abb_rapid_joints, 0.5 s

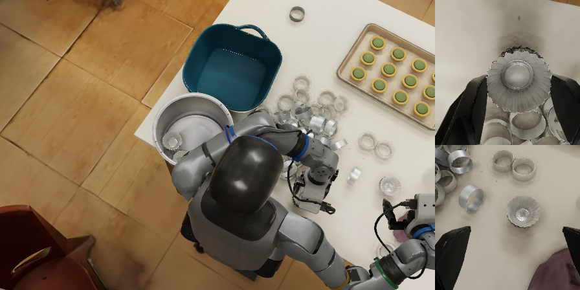R joints 5 -54 -49 -2 11 47 86, 220 -343 119, 67 41 -62, 47 -88 -7, 82. L joints -131 -7 -119 21 -59 -14 -58, 140 -131 62, -26 -3 -96, -13 99 0, 50. Camera -187 -41 1183, 29 15 -94, 47 -88 0
T_ROB_R: MoveAbsJ [5.3,-54.2,-48.8,-2.2,11.3,46.6,86.2], vmax, fine, tool0;
T_ROB_R: g_MoveTo 81.8;
T_ROB_L: MoveAbsJ [-131.5,-7.1,-118.8,21.3,-59.5,-13.6,-58.2], vmax, fine, tool0;
T_ROB_L: g_MoveTo 50.1;

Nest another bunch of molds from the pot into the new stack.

T_ROB_L: MoveAbsJ [-131.1,-7.5,-119.1,21.3,-58.7,-13.5,-58.1], vmax, fine, tool0;
T_ROB_L: g_MoveTo 8.7;
